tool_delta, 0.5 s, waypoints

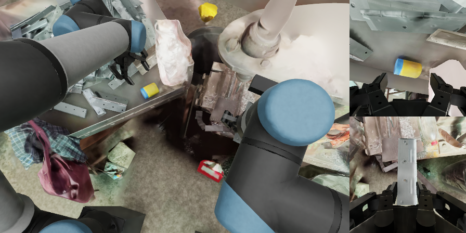R 166 510 165, 10 97 23, 90 1 -44, 32. L -131 686 434, 44 82 -38, 65 0 76, 70. Camera 759, 0 93 37, 100 0 0

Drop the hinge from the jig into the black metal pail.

R453678507492487539469 L500500500500500500501
